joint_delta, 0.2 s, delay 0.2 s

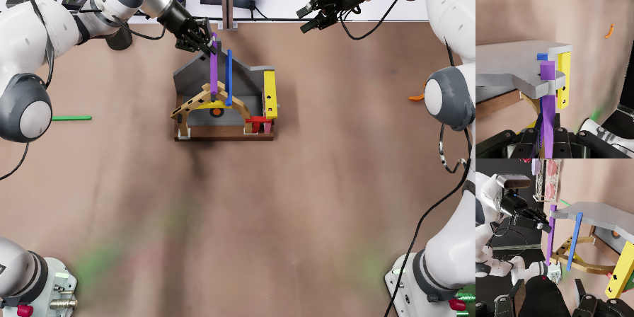R joints 13 37 -10 -73 70 81 -26, 623 -198 366, -35 87 -35, 14 -32 -94, 61. L joints -23 34 -4 -78 -48 110 -2, 587 56 289, -26 -69 -68, 0 -70 71, 14. Camera -188 0 1147, 45 -2 -89, -1 -100 1

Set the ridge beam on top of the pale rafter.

R500500500500500500500499 L503498497502502496500486
